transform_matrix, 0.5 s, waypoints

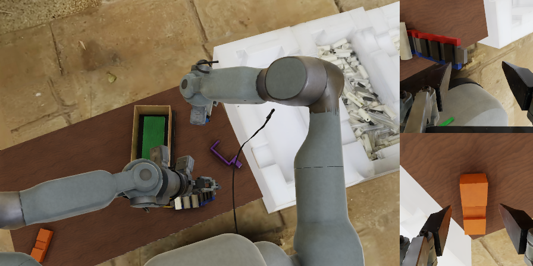R 569 -161 232, 24 -11 -96, 41 91 0, 53. L 262 -88 344, -10 -55 -83, -14 -82 56, 56. Camera 98 -5 1447, 29 -9 -95, -29 -96 0
right matrix: -0.878 0.413 0.242 0.569 0.398 0.911 -0.113 -0.161 -0.267 -0.003 -0.964 0.232; gripper: 0.053
left matrix: 0.985 -0.139 -0.098 0.262 -0.170 -0.818 -0.549 -0.088 -0.004 0.558 -0.830 0.344; gripper: 0.056

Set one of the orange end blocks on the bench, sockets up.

right matrix: -0.882 0.405 0.239 0.575 0.389 0.914 -0.112 -0.164 -0.264 -0.006 -0.964 0.191; gripper: 0.052
left matrix: 0.985 -0.141 -0.097 0.262 -0.171 -0.819 -0.548 -0.088 -0.003 0.556 -0.831 0.344
